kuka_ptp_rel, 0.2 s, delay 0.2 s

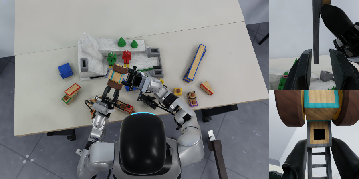R joints -53 -15 41 25 28 -51 26, 279 89 243, 6 82 57, 80 -38 46, 31. L joints 6 29 -10 -25 -27 -26 -9, 260 102 175, 80 -39 46, -47 -88 6, 24. Camera -32 36 1013, 31 -1 -95, -4 -100 0

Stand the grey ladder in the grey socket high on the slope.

R: GRIP(17.5)
L: PTP_REL {A1 -2.44, A2 -0.31, A3 -0.33, A4 0.95, A5 0.13, A6 0.98, A7 0.22}
L: GRIP(23.7)
